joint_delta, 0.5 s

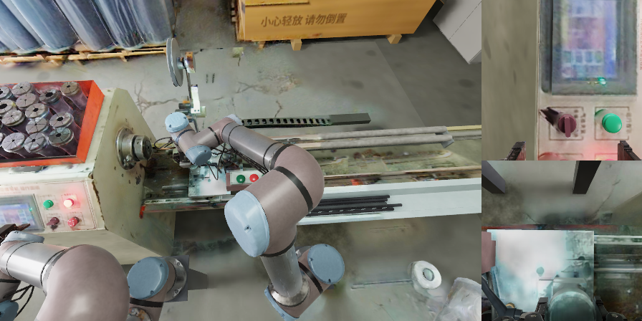R joints 123 -64 94 -119 -90 34, 451 176 247, 0 0 -100, 0 100 0, 46. L joints 167 -99 129 -133 -133 162, 142 669 385, 70 0 -71, 71 0 70, 88. Camera -48 -7 1149, 49 -3 -87, -7 -100 0

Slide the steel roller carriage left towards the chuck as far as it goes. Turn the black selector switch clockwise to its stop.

R506507489502503506460
